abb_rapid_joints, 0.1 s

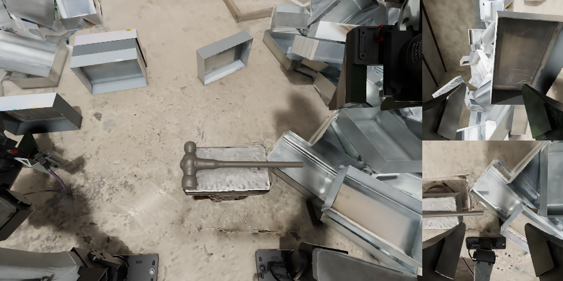R joints -11 85 109 -87 -4 -9, 273 -266 302, 45 -1 -89, -2 -100 0, 87. L joints 58 111 32 77 64 89, 330 485 130, 99 -11 -1, -2 -4 -100, 81. Camera 78 1 559, 44 -3 -90, -2 -100 2
T_ROB_R: MoveAbsJ [-11.0,85.4,109.3,-87.2,-4.5,-8.9], vmax, fine, tool0;
T_ROB_R: g_MoveTo 87.0;
T_ROB_L: MoveAbsJ [58.1,111.0,31.9,77.4,63.8,89.3], vmax, fine, tool0;
T_ROB_L: g_MoveTo 81.1;

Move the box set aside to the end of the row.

T_ROB_L: MoveAbsJ [60.0,113.6,35.9,77.4,65.1,90.3], vmax, fine, tool0;
T_ROB_L: g_MoveTo 82.3;
